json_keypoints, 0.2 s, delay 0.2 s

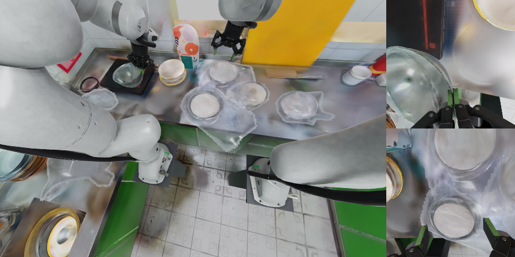R 509 -7 458, 2 21 -98, -9 -97 -21, 88. L 418 432 421, -16 33 -93, 9 -93 -35, 3. Camera -91 10 924, 37 14 -92, 16 -98 -9
{"right": {"points": [507.2, -32.5, 575.2, 514.1, 45.1, 469.2, 504.0, -59.5, 446.5]}, "left": {"points": [436.7, 392.0, 533.2, 419.0, 420.7, 417.4, 416.9, 442.6, 425.5]}}

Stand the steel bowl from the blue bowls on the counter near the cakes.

{"right": {"points": [507.2, -32.3, 575.1, 514.1, 45.3, 469.2, 504.0, -59.4, 446.5]}, "left": {"points": [379.3, 273.3, 488.2, 374.5, 309.2, 373.4, 372.8, 327.8, 381.0]}}
